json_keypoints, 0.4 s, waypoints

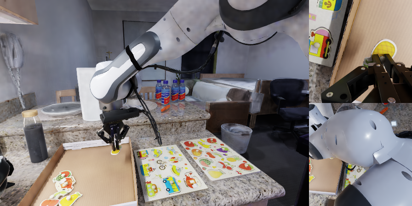R 593 317 79, -2 -1 -100, -12 99 0, 12. Camera 10 421 413, 87 -43 -25, -44 -90 0
{"arm": {"points": [595.3, 318.1, 199.1, 594.8, 301.5, 79.2, 590.8, 333.1, 79.1]}}

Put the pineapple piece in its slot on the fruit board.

{"arm": {"points": [505.8, 147.8, 202.6, 501.7, 137.6, 82.6, 508.7, 156.5, 82.5]}}
